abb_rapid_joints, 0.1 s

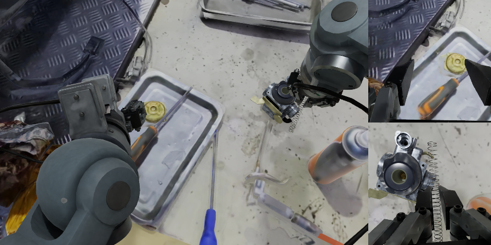R joints -14 63 -45 63 121 -26 60, 562 -211 101, 20 -13 -97, -33 -94 6, 10. L joints 72 -91 -13 -99 -31 34 -46, 475 150 161, 65 18 -74, 35 -93 7, 61. Camera 224 -4 703, 40 5 -92, 13 -99 1
T_ROB_R: MoveAbsJ [-13.6,62.8,-45.4,62.6,121.1,-25.5,60.1], vmax, fine, tool0;
T_ROB_R: g_MoveTo 10.0;
T_ROB_L: MoveAbsJ [71.6,-91.0,-13.0,-98.9,-31.4,34.2,-46.1], vmax, fine, tool0;
T_ROB_L: g_MoveTo 60.7;

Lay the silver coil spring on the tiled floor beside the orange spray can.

T_ROB_R: MoveAbsJ [-13.1,62.6,-47.6,57.4,119.5,-25.9,54.6], vmax, fine, tool0;
T_ROB_R: g_MoveTo 0.0;
T_ROB_L: MoveAbsJ [64.3,-91.4,-8.2,-91.3,-42.2,28.8,-58.5], vmax, fine, tool0;
T_ROB_L: g_MoveTo 60.3;
